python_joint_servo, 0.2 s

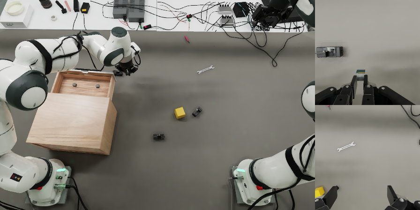R joints 12 12 -13 -82 4 92 -3, 611 -509 429, -3 3 -100, 4 -100 -3, 89. L joints -21 36 -14 -97 14 132 -37, 567 152 97, 3 3 -100, -11 -99 -3, 16. Camera -54 -17 1074, 39 -1 -92, 0 -100 1
right.servo_j([0.202, 0.205, -0.230, -1.428, 0.076, 1.600, -0.050])
right.gripper.move(0.089)
left.servo_j([-0.370, 0.637, -0.250, -1.691, 0.251, 2.305, -0.640])
left.gripper.move(0.016)

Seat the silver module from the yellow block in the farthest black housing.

left.servo_j([-0.288, 0.613, -0.264, -1.734, 0.210, 2.318, -0.540])
left.gripper.move(0.000)
